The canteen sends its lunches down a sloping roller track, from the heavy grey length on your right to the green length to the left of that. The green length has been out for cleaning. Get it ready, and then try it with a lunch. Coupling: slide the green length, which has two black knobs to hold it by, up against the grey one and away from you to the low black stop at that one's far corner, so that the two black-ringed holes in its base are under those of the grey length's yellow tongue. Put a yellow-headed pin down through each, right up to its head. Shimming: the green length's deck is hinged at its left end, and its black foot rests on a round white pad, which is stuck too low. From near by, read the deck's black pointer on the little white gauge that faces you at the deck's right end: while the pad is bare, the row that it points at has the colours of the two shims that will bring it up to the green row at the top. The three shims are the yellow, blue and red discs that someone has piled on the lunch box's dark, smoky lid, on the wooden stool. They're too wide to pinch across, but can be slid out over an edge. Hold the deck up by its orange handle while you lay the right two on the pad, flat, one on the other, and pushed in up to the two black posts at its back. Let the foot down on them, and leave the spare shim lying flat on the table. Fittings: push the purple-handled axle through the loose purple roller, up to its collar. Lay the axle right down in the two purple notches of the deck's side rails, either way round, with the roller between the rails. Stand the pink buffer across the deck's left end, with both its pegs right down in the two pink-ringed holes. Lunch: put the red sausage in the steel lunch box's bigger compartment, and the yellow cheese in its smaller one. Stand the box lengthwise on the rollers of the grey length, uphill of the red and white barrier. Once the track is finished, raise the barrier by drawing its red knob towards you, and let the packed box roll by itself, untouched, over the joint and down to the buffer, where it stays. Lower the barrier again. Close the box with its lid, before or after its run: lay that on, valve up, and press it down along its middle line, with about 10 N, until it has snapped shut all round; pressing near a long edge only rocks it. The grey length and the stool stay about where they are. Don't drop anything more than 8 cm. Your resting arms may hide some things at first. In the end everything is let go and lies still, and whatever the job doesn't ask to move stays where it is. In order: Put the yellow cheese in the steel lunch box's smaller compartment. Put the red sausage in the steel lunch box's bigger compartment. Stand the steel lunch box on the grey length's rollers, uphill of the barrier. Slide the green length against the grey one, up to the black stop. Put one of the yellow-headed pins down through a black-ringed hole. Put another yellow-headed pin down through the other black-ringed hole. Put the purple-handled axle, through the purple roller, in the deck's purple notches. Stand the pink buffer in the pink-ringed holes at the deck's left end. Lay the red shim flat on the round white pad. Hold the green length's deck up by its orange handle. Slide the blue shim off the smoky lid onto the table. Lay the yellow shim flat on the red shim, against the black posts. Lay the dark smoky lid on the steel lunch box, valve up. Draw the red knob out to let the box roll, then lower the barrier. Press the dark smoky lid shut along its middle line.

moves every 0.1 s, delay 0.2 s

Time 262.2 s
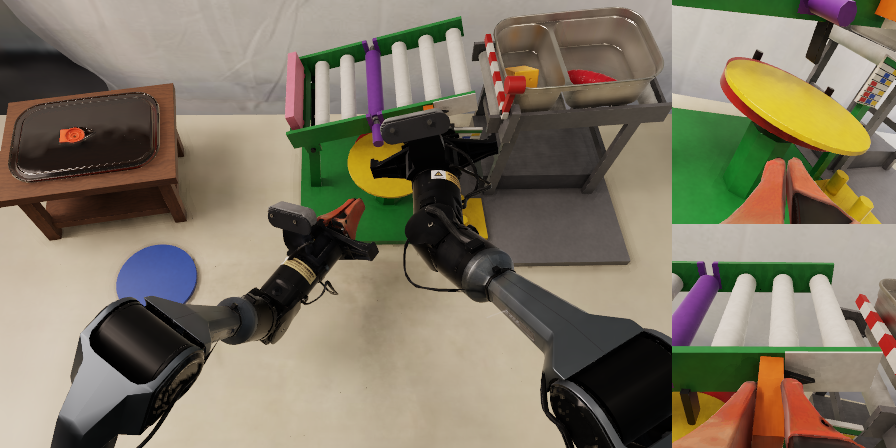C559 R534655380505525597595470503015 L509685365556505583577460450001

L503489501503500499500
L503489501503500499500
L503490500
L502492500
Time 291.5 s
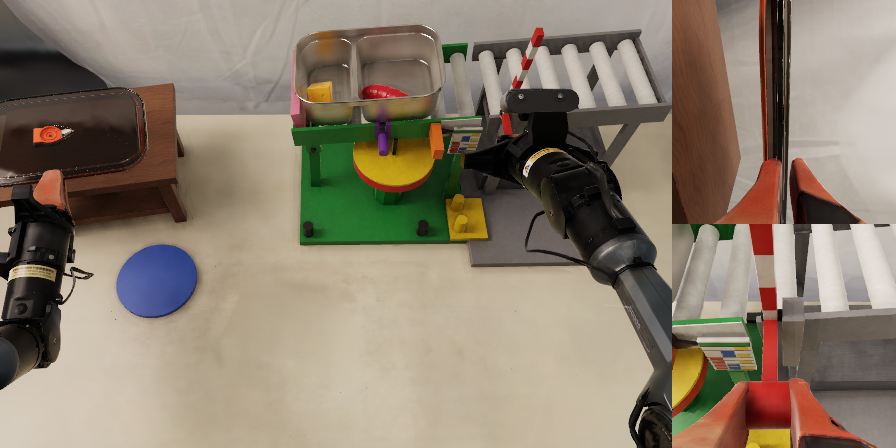C559 R561656370496560580600502503022 L406654357487496599511401497005

R501508491495501500490 L563481507501504504496
R501508491495501500490 L567488509498506502496
R502508491496501500490 L568490510497506502496
R501508491496501500490 L569490510497506501496
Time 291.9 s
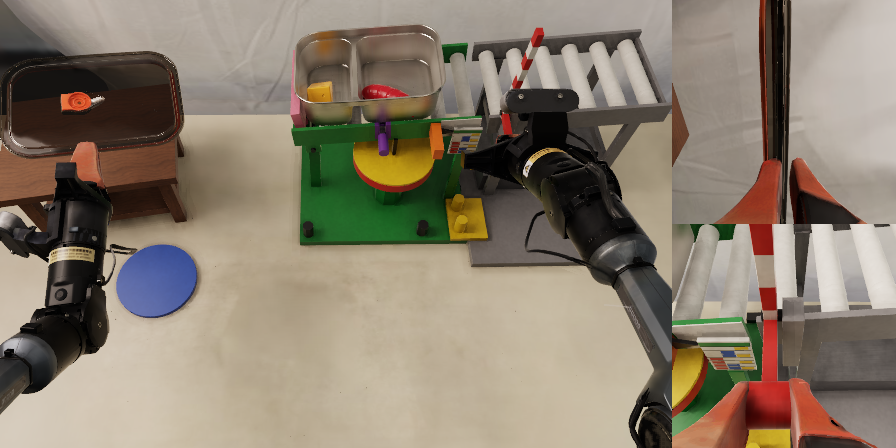C559 R561656370496560580600502503022 L424642358489488599517402491005

R501508491495501500490 L569492510497506500496
R502497493495501500490 L569495511495506499496
R502486495495501500490 L570496511494506498496
R502476497496501500490 L571496511494506498496
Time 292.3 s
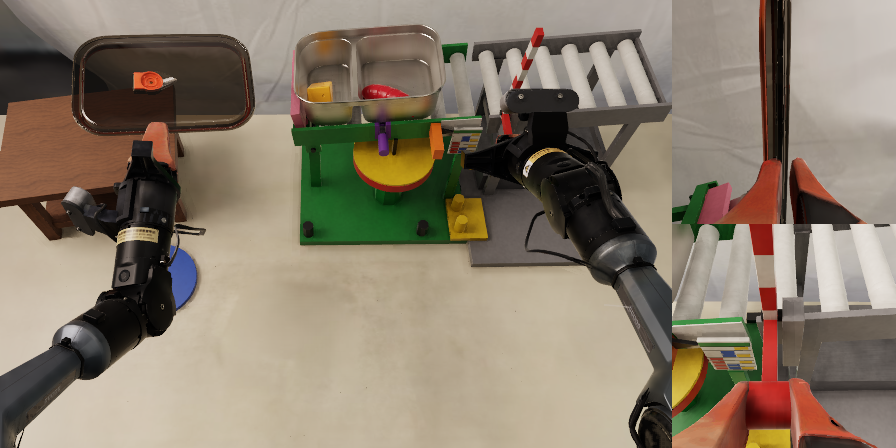C559 R561656370496560580600502503022 L447637362496489599516402490005

R501470499497501500490 L572496511494506497496
R501480498 L572496511494506496496
R501488496 L572495510494506495496
R501485504 L572495510493506494496
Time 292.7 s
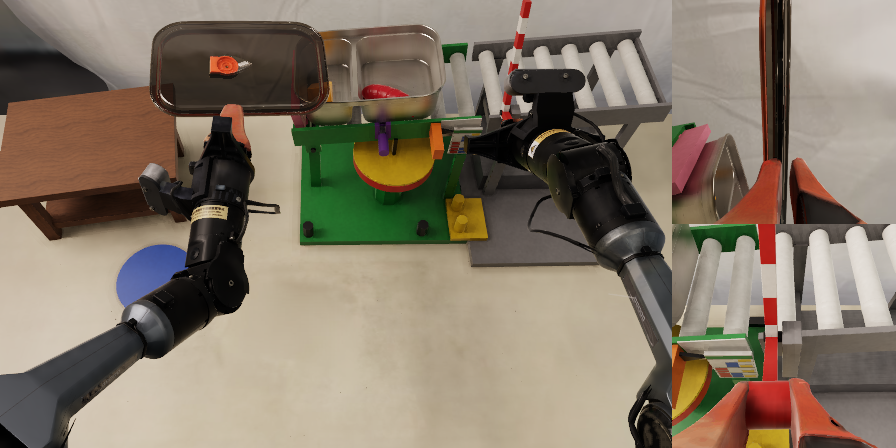C559 R561650371497562578600502503022 L471633366502493600511401493005

R501477513 L573494510493507494496
R501475522 L570501512492507494496
R501480529 L566507514492507494496
R500490528 L546523517490505498496
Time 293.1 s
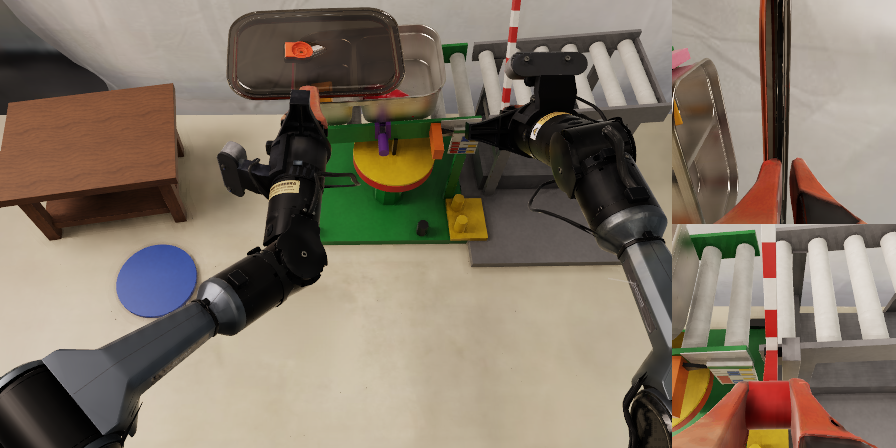C559 R560646374497564577600502502022 L494630370506498600501400498005

R500497526 L528535519489503501496
R500501515 L514528514492502502496
R500503507 L507516508496502502496
R500504502 L505504504499503502496
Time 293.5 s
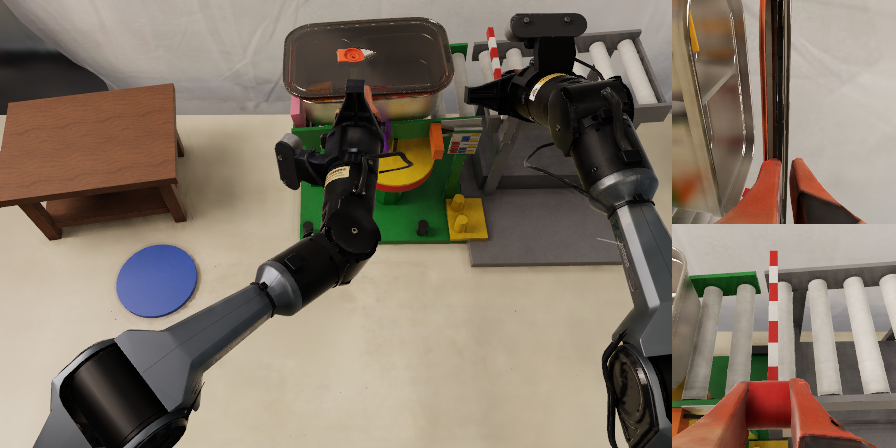C559 R560642383497562578600502502022 L508637375508508599496400508005

R500504502 L504498503500503501496
R500504502 L504498502500503501496
R500504502 L504499502500503501496
R500503502 L504500502
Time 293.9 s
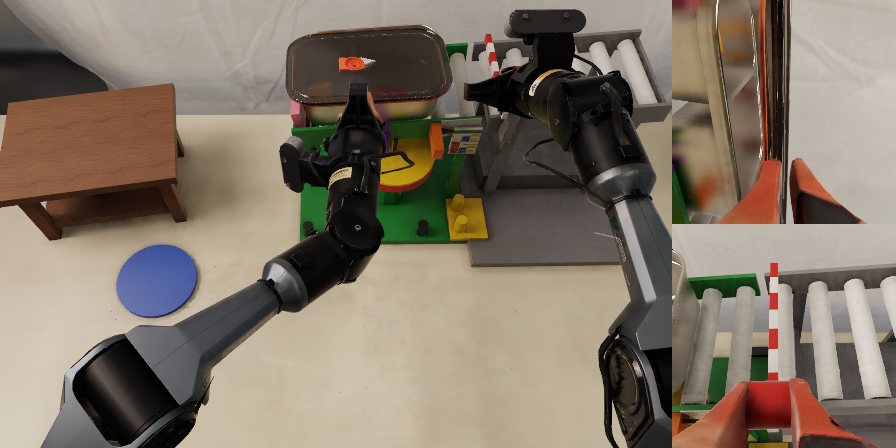C559 R560642384497563578600502502022 L508640376508511599497401511005

R500503502 L503499501
R500503502
R500503502
R500503502
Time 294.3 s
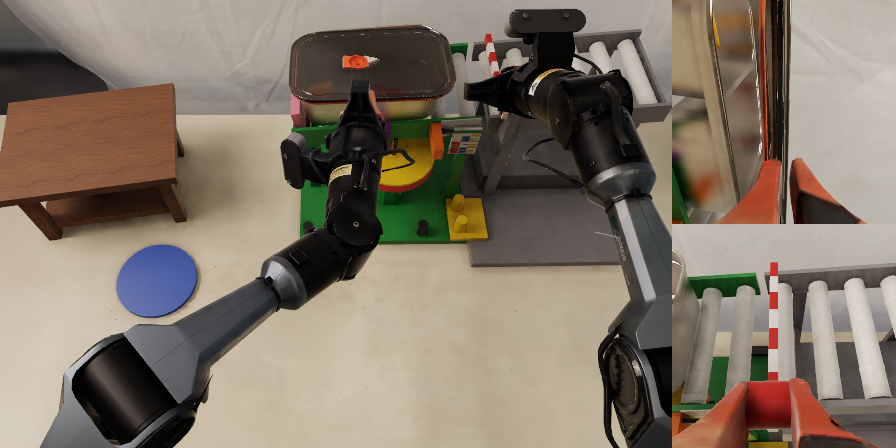C559 R560642384497563578600502502022 L509639377510511599497401511005

R500503502
R500503502
R500503502
R500503502
R500502501500500500521 L499502509
R500501501500500500521 L498504518501500501496
R500501501500500500516 L497507522
R500495499 L497509522
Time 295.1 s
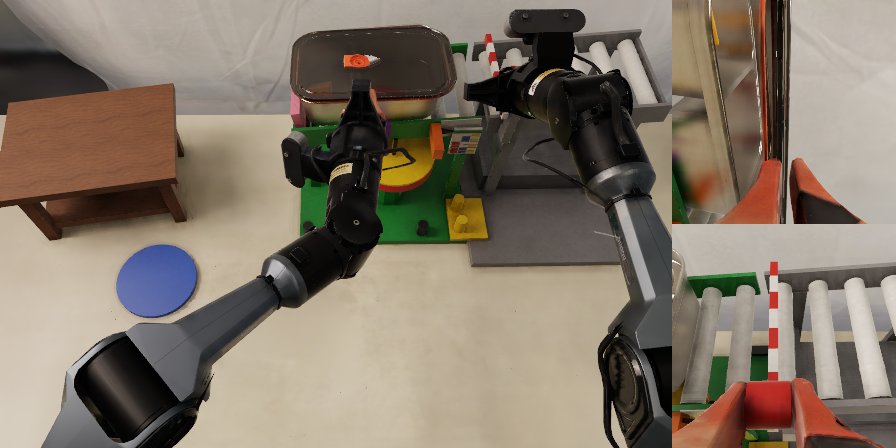C559 R560643384497564577600502502032 L509640378510511599497401511005

R499482486 L499511514
R499472474 L501511508
R499472473 L502508503
R493471472504496501484 L502504500
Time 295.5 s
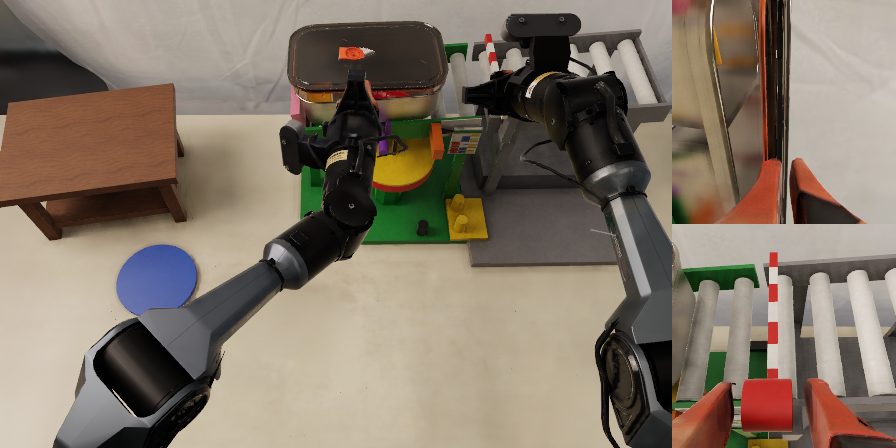C559 R560644383497565576600502502041 L508643385510511599499401511005

R488474473506493501484 L501503500
R489481479505493500492 L500503500
R485480483508491500494 L503503500
R483479486510490500494 L506503500
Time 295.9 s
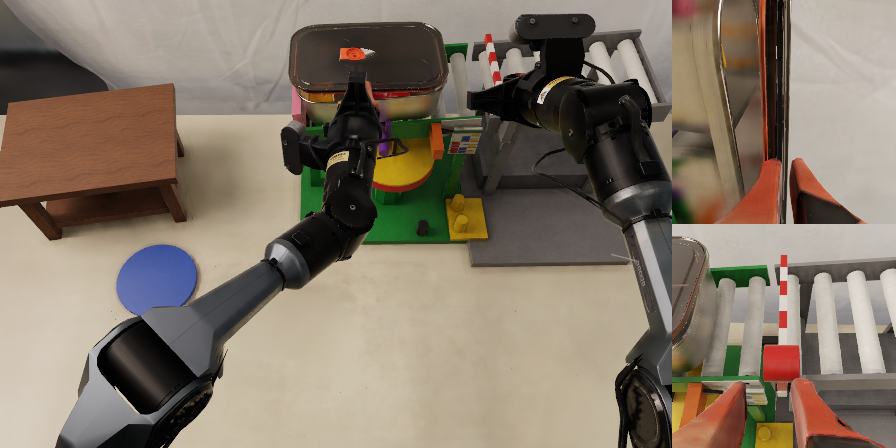C559 R558637375494563578600503506026 L508644385510510599499401510005

R483480487510490500500 L507502500
R487481490509492500500 L506502499
R492484493507495500500 L505503498499500499496
R497487495505498500500 L505504498499500497496
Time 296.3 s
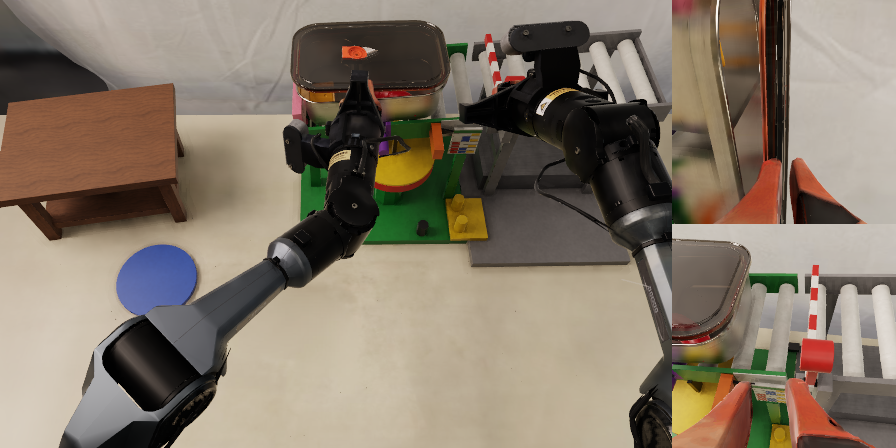C559 R553634372485558580599503516021 L509644386510509599499400510005

R499488495504499499500 L504503498499500495496
R500489495503499499500 L504504498499500493496
R500489496503499499500 L503504501500500495496
R500489496503499499500 L502503503
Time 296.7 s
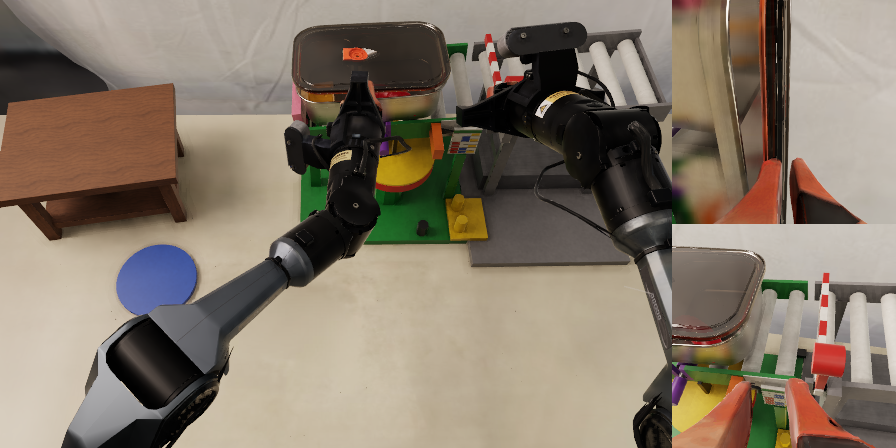C559 R552633371483556581598503518021 L509645387510510599496401510005

R500491496 L502502503
R500494498 L501504501502500499496
R500498499 L500506499503499499496
L499508499504499499496
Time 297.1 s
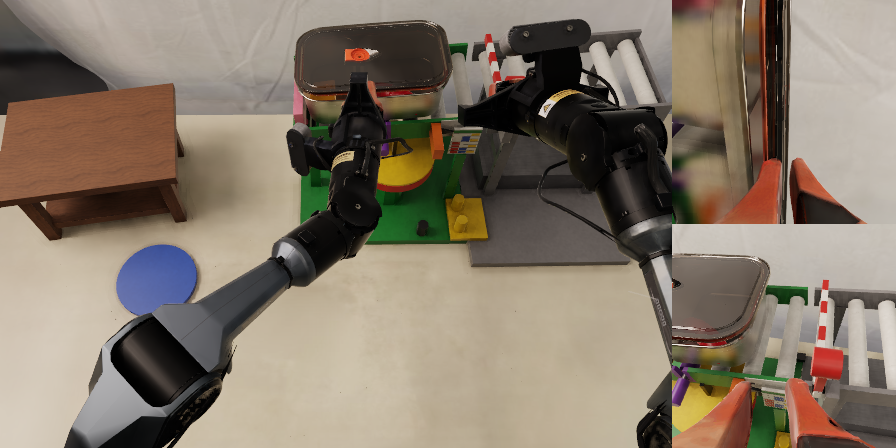C559 R552631370483554582598502519021 L510646387510509599494401510005

L498506498
L499505498
L499504498
L499504498
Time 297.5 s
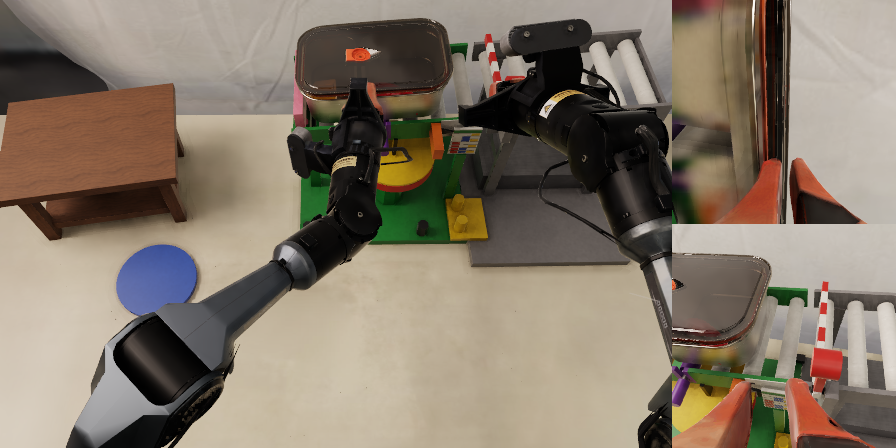C559 R552630370483554582598502519021 L510647387511505599493400506005

L499504499
L499504499
L499503498
L500503498
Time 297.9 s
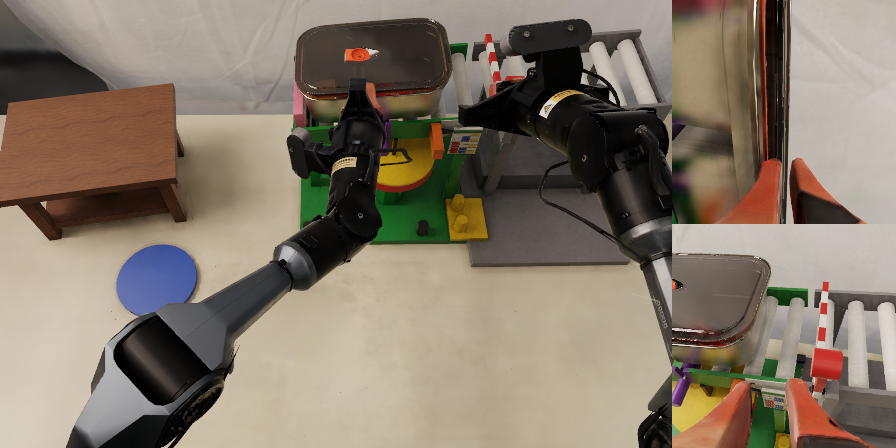C559 R552630370483554582598502519021 L510647387510505599493400506005

L500503499
hold
hold
hold
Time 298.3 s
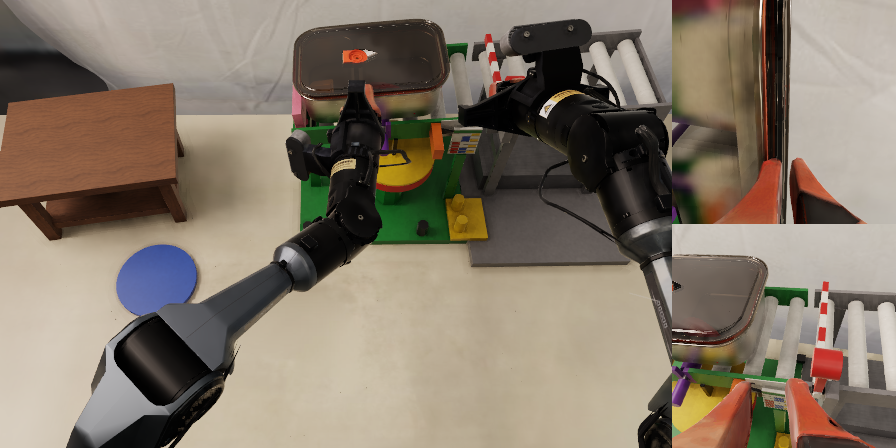C559 R552630370483554582598502519021 L509647387509505599493400505005

hold
L500500500499500500514
L501499500499500500509
L501498500500500501505
hold
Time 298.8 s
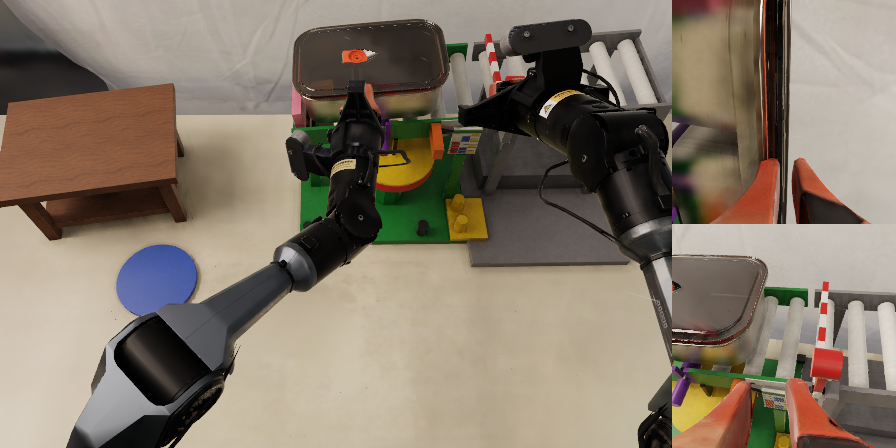C559 R552630370483554582598502519021 L509647387509505599493400505011

R484502515501498501493 L498500485
R468504529502495501493 L496500471
R456505541503493501491 L488501462500505503500
R452508545503493501494 L481498461501509506500
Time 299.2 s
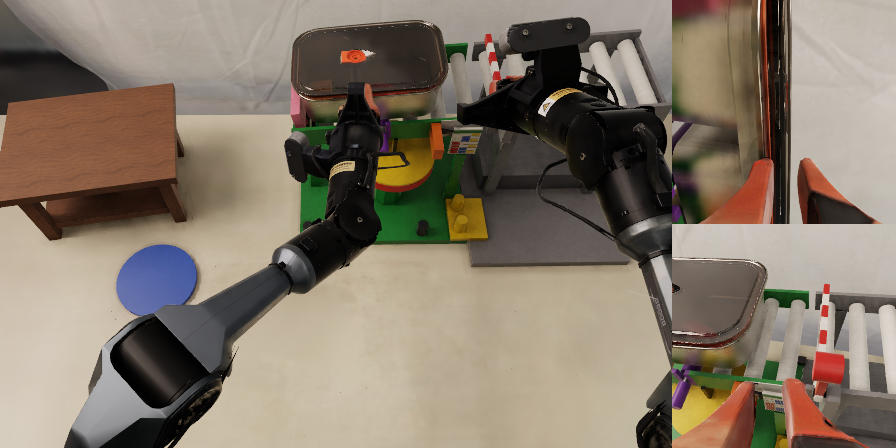C559 R550630372482553583598502521016 L508648385509506599494400506014

R453508545504493501495 L468495465502514510505
R454507545505494501500 L457495470502517513505
R456508545506495501496 L450497473500518513506
R456508545507495502500 L449499473499517514500
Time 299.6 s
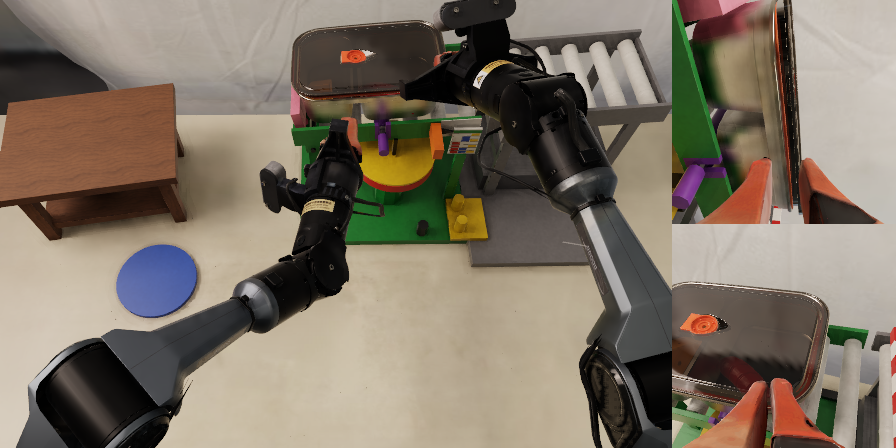C559 R532633386473550582595503530003 L502648371519507598504400506016

R465520544506497501500 L450500472497514514506
R473532544504499501500 L450502471496512514500
R486526529 L450502471496508515506
R495516515 L448503471496506516500
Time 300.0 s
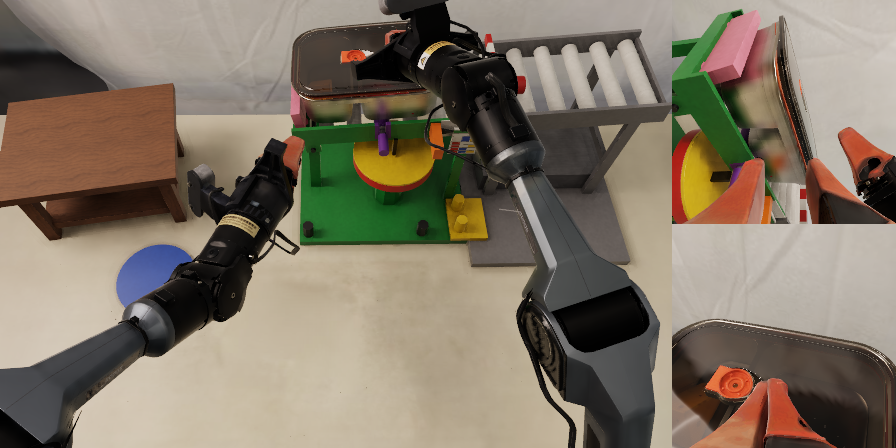C559 R518638400466543584593502536000 L484648361536513592521402506023

R500503505 L448503472496502519500
R501494502 L446504472496500520500
R501495502 L445504472497496522500
R501497502 L444505472498493522500
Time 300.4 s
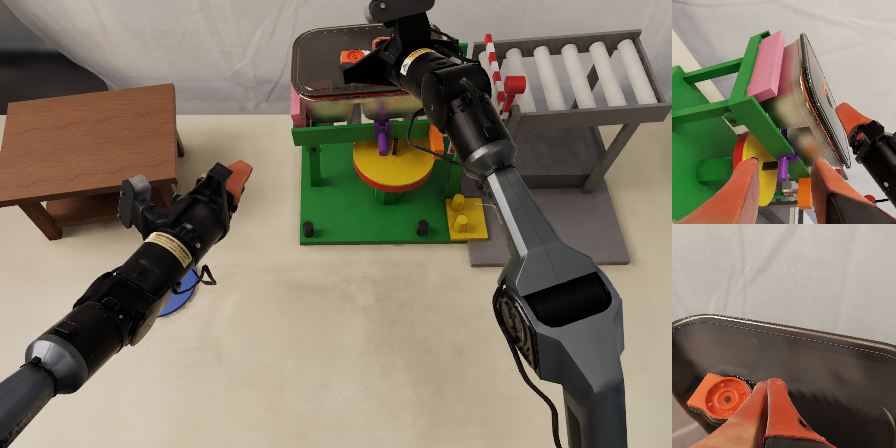C559 R515645405467544583593503536000 L468648351539524589539408508028

R501498501 L461504482499494516500
L478502493499496508500
L491501499499498502500
L494500501
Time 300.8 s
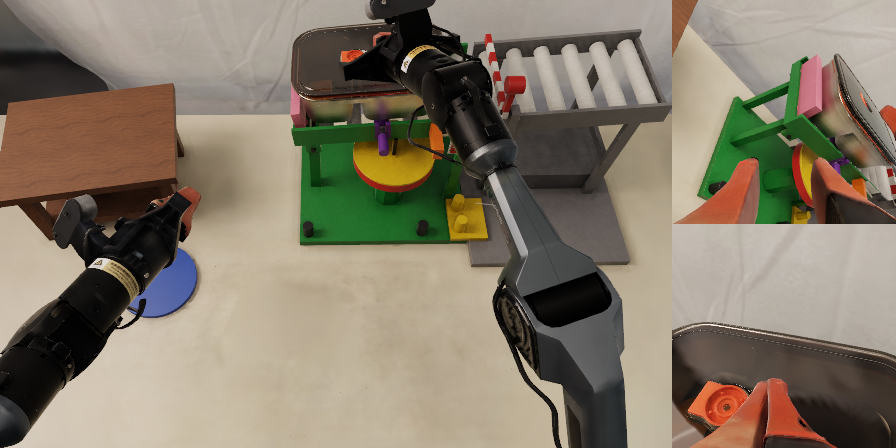C559 R515643406467542584593502535000 L454648342530533590558419511028

L495499501
L495498501
L496498501
L497499501
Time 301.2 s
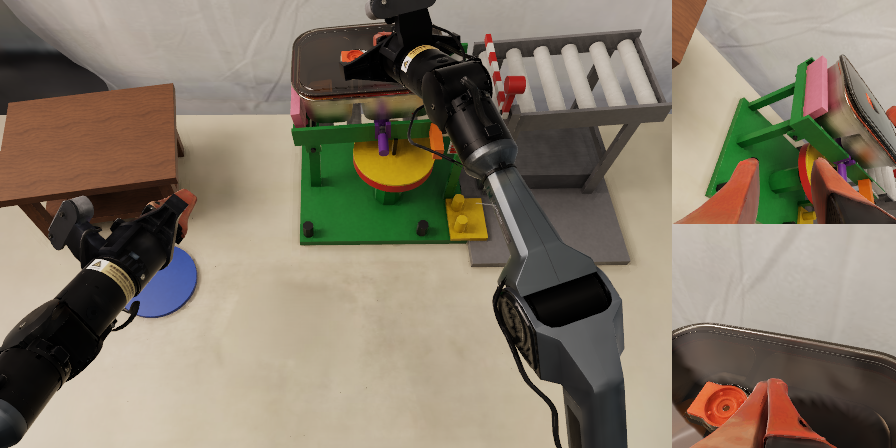C559 R516643406467542584594502535000 L453649342529534590558419512028

L498499501
hold
hold
hold
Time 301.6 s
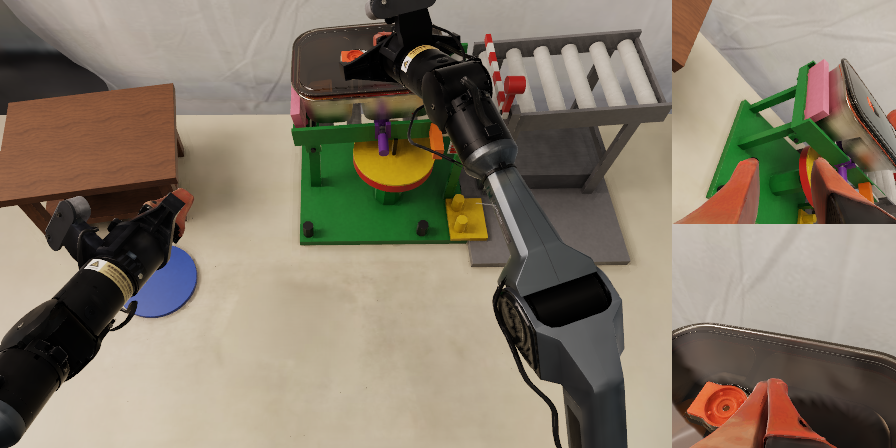C559 R516643406467542584594502535000 L452649342528534590558419512028

hold
R499507500499500499500
R499513500498500499500
R500518500497500499500
R500519500497500499500
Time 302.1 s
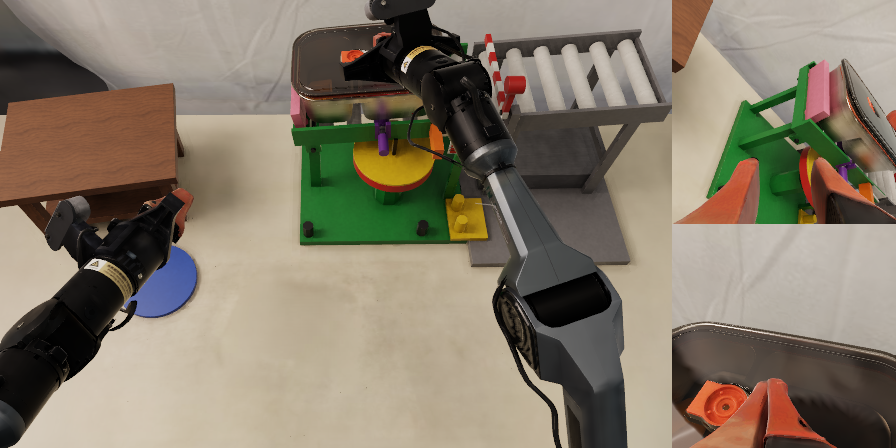C559 R515644406467543584594502535000 L452649342528534590558419512028

R500522500496500499500
R500525500495500498500
R501530499493500498500
R501529498492500498500
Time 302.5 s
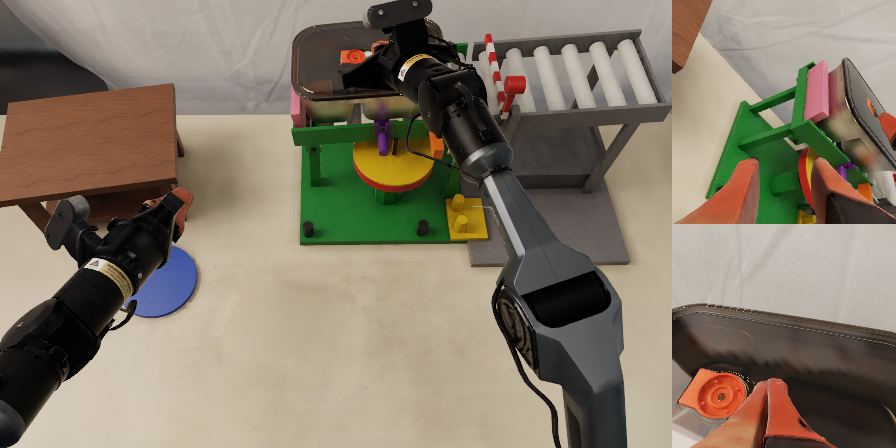C559 R515647406467543584594502535000 L452648342528534590558419512028

R501533498491500497500
R501537498490500497500
R501539498490500497500
R501541498490500497500
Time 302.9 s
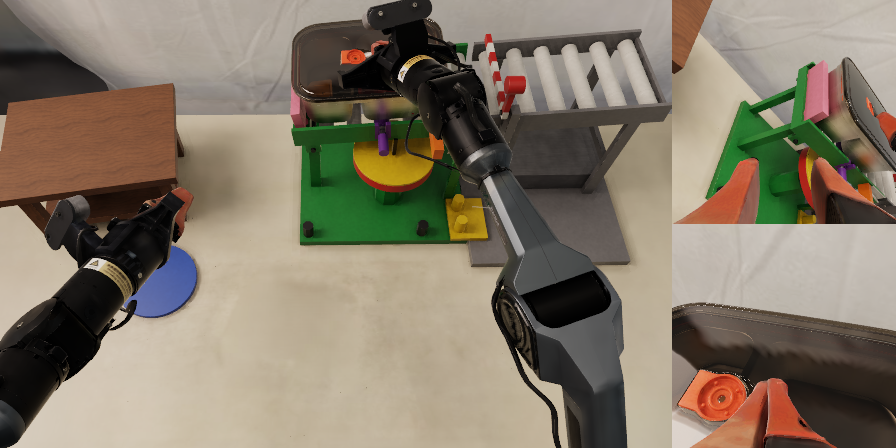C559 R515647407467542584594502535000 L452648342528534590558419512028

R501544498489500496500
R501547498488500496500
R501549497487500496500
R502547497488500496500
R502546497488500496500
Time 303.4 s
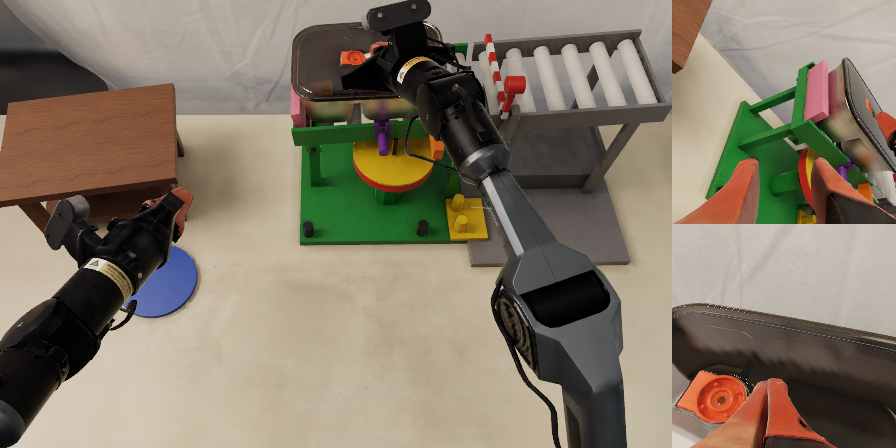C559 R515648407467542585594502535000 L452648342528534590558419512028

R502546497488500496500
R502544497488500496500
R502544497488500496500
R502544497488500496500
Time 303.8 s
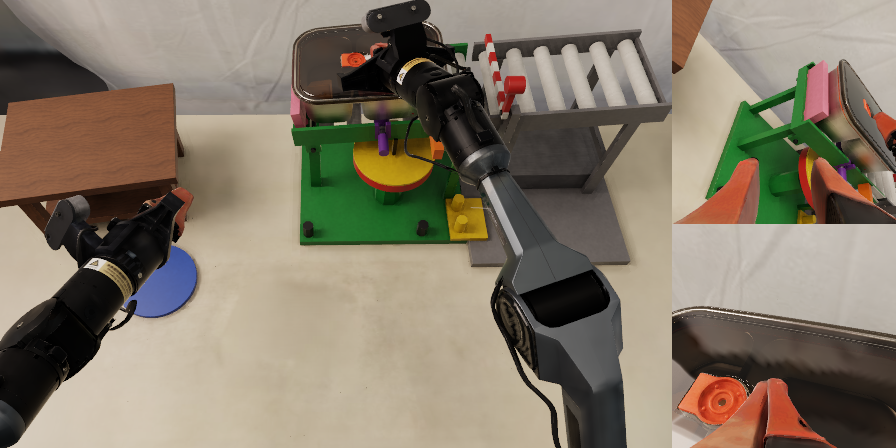C559 R515649407467542584594502535000 L452648342528534590558419512028

R502544497488500496500
R502544497488500496500
R502544497488500496500
R502544497488500496500
R502544497488500496500
R502544497488500496500
R502544497488500496500
R502544497488500496500
R502544497488500496500
R502526496490500497500
R502508495492500498500
R502492495494500498500
R503477494497500499500
R506466485
R510459476
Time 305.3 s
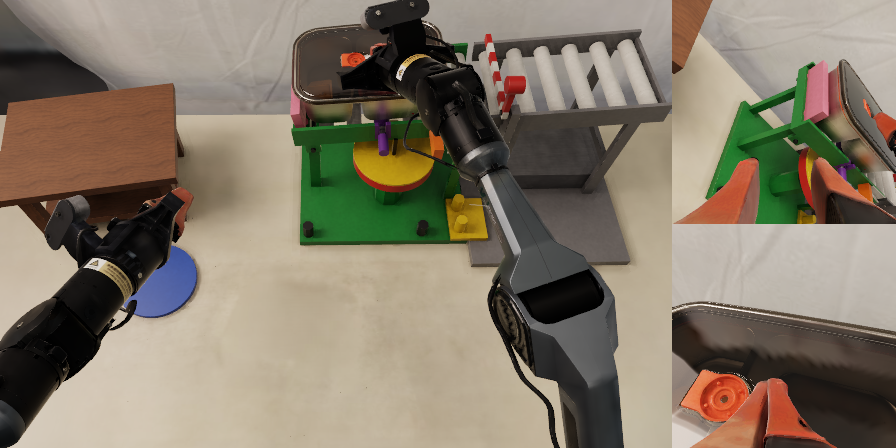C559 R515648406468546583593502536000 L452648342528534590558419512028

R514460467500500500514
R517462461500500500510
R519465457500500500540
R519465456501500500538
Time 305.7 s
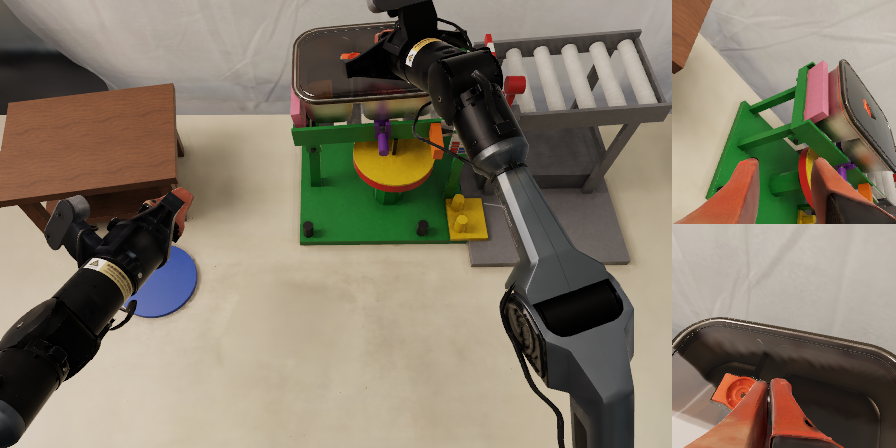C559 R517637399467546582593502536007 L452648342528534590558419512028

R519464455501500501536
R518464454501500501517
R513475469501500501506
R508488483
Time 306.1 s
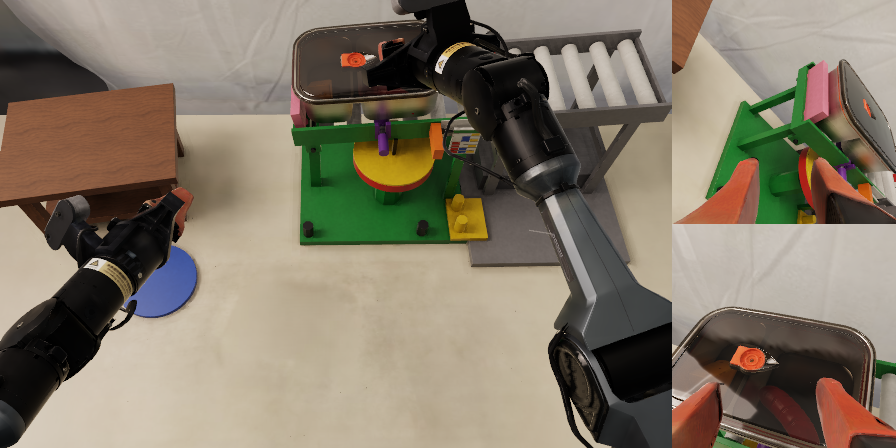C559 R523626385468546583593501536056 L452648342528534590558419512028

R505498493
R504503497
R503502497
R503501497
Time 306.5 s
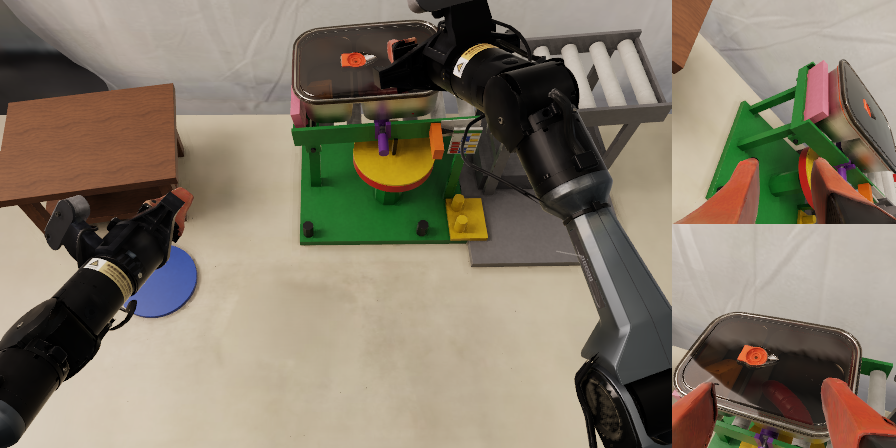C559 R525620379468544584593501536059 L452648342528534590558419512028

R503500497
R502499498
R501498499
hold
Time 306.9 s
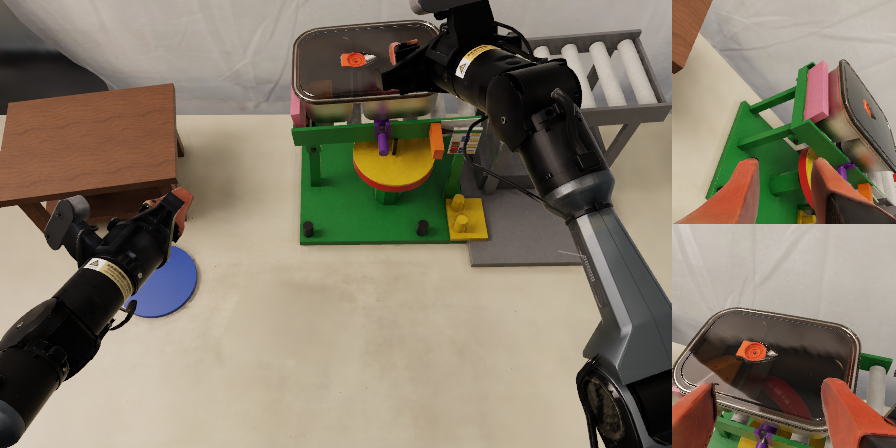C559 R525621379468546583593502536059 L452648342528534590558419512028

hold
hold
hold
hold
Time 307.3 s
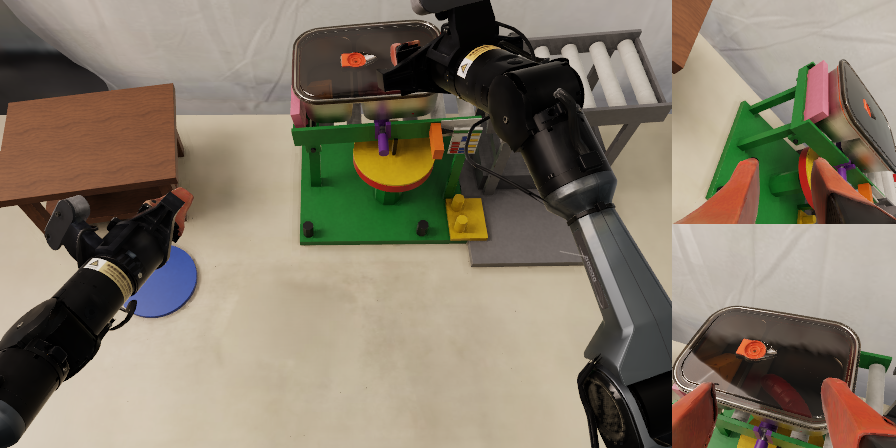C559 R526621379468546583593502536059 L452648342528534590558419512028

hold
hold
hold
hold
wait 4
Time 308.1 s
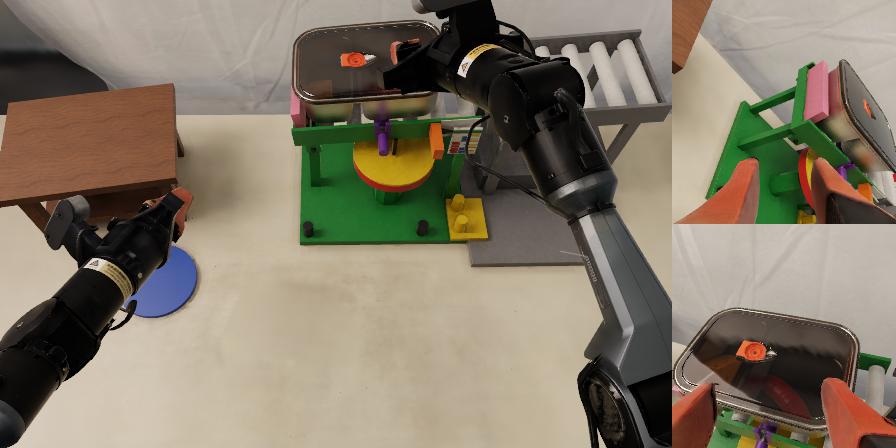C559 R526620379467546583593502536059 L452648342528534590558419512028

hold
